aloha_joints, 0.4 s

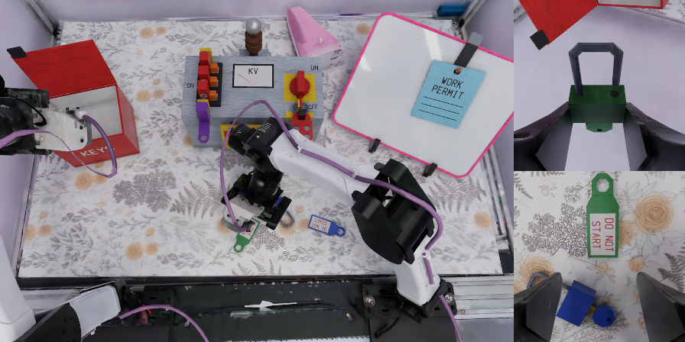R joints 48 123 94 -72 -36 -105, 197 20 53, -54 28 -80, 50 87 -3, 71. L joints 15 80 99 -75 0 107, 313 425 332, 55 14 -83, -84 8 -54, 42. Camera 22 27 893, 31 -1 -95, -3 -100 0
[0.254, 1.395, 1.734, -1.307, 0.002, 1.868, 0.47, 0.832, 2.155, 1.644, -1.255, -0.626, -1.841, 0.81]

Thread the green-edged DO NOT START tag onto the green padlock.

[0.254, 1.395, 1.734, -1.307, 0.002, 1.868, 0.34, 0.842, 2.135, 1.627, -1.236, -0.675, -1.840, 0.81]
